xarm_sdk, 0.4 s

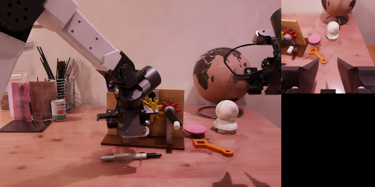R 245 -284 214, 82 1 -57, 1 -100 0, 37. L 382 36 72, 64 10 -76, 18 -98 2, 45. Camera -338 -16 350, 97 1 -23, 2 -100 0
right.set_servo_cartesian([245.2, -283.9, 213.9, 179.9, -55.4, 0.8])
right.set_gripper_position(361)
left.set_servo_cartesian([381.9, 36.4, 71.9, 178.3, -40.4, 11.6])
left.set_gripper_position(440)

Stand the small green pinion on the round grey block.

right.set_gripper_position(370)
left.set_servo_cartesian([381.4, 38.1, 69.1, 179.7, -40.1, 10.4])
left.set_gripper_position(0)
